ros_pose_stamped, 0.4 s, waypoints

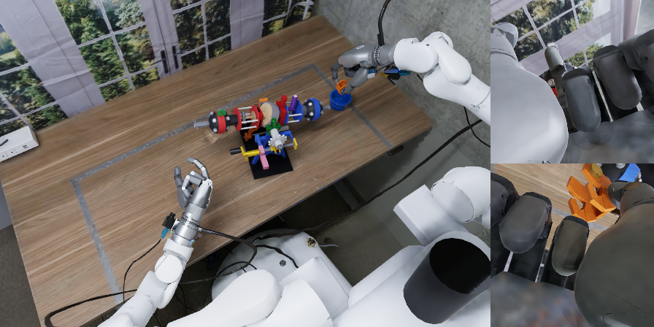R 437 -338 287, -1 9 -100, -96 29 4, 21, tips -56 -139 234, -56 -170 236, -24 -130 145, -1 -129 144, 15 -131 138. L 499 168 211, 98 6 21, -6 -85 52, 33, tips -56 148 222, -57 189 222, -26 152 124, -7 162 127, 13 158 114. Camera -15 290 1093, 42 -27 -87, -54 -84 0
right_pose: {position: {x: 0.4368, y: -0.3384, z: 0.2869}, orientation: {x: -0.593, y: 0.804, z: 0.040, w: 0.021}}
right_gripper: {position: 0.0213}
right_thumb: {thumb_x: -0.0564, thumb_y: -0.1386, thumb_z: 0.2341}
right_index: {index_x: -0.0557, index_y: -0.1703, index_z: 0.2355}
right_middle: {middle_x: -0.0243, middle_y: -0.1302, middle_z: 0.1449}
right_ring: {ring_x: -0.0013, ring_y: -0.1291, ring_z: 0.1442}
right_little: {little_x: 0.0151, little_y: -0.1315, little_z: 0.1384}
left_pose: {position: {x: 0.4991, y: 0.1678, z: 0.2109}, orientation: {x: 0.599, y: 0.191, z: 0.753, w: 0.194}}
left_gripper: {position: 0.0326}
left_thumb: {thumb_x: -0.0561, thumb_y: 0.1478, thumb_z: 0.2217}
left_index: {index_x: -0.0567, index_y: 0.1893, index_z: 0.2215}
left_middle: {middle_x: -0.0257, middle_y: 0.1521, middle_z: 0.1244}
left_ring: {ring_x: -0.0074, ring_y: 0.1620, ring_z: 0.1271}
left_little: {little_x: 0.0135, little_y: 0.1577, little_z: 0.1137}

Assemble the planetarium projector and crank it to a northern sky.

right_pose: {position: {x: 0.4837, y: -0.1938, z: 0.3434}, orientation: {x: -0.597, y: 0.800, z: 0.060, w: 0.030}}
right_gripper: {position: 0.0000}
right_index: {index_x: -0.0556, index_y: -0.1702, index_z: 0.2355}
right_ring: {ring_x: -0.0013, ring_y: -0.1291, ring_z: 0.1444}
left_pose: {position: {x: 0.4977, y: 0.1670, z: 0.2092}, orientation: {x: 0.603, y: 0.188, z: 0.751, w: 0.195}}
left_gripper: {position: 0.0339}
left_thumb: {thumb_x: -0.0560, thumb_y: 0.1482, thumb_z: 0.2216}
left_index: {index_x: -0.0566, index_y: 0.1890, index_z: 0.2215}
